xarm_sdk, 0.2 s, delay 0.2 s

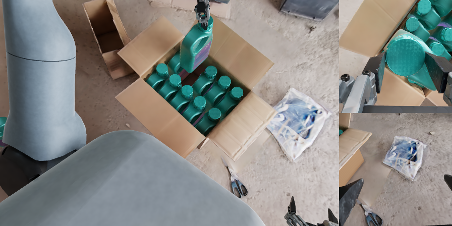R 300 -328 386, 79 22 -58, 29 -96 2, 101. L 572 221 470, 10 -18 -98, -87 -49 0, 48. Camera 82 8 1184, 24 17 -96, 58 -81 0
right.set_servo_cartesian([300.1, -328.2, 386.2, 177.7, -54.8, 18.6])
right.set_gripper_position(850)
left.set_servo_cartesian([572.1, 220.7, 470.4, 179.9, -11.9, -60.4])
left.set_gripper_position(399)

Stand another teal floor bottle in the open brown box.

left.set_servo_cartesian([570.7, 220.0, 429.7, 179.7, -12.0, -60.3])
left.set_gripper_position(281)
